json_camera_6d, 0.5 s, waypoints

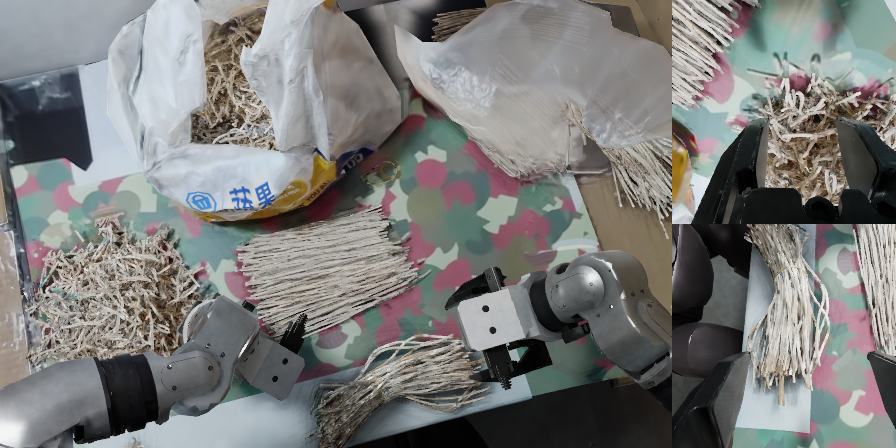R 131 115 884, -56 38 74, -29 -92 25, 69. L -134 115 931, -22 13 97, -51 83 -23, 38. Camera 989, 0 -26 -97
{"right": {"position": [0.131, 0.115, 0.884], "rotation": [-0.773, 0.074, -0.630, -0.292, -0.923, 0.249], "gripper": 0.069}, "left": {"position": [-0.134, 0.115, 0.931], "rotation": [0.829, 0.547, 0.115, -0.513, 0.826, -0.232], "gripper": 0.038}}

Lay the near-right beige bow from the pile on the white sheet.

{"right": {"position": [0.131, 0.115, 0.884], "rotation": [-0.772, 0.075, -0.631, -0.293, -0.923, 0.249], "gripper": 0.069}, "left": {"position": [-0.148, 0.119, 0.963], "rotation": [0.761, 0.615, 0.207, -0.575, 0.787, -0.225], "gripper": 0.036}}
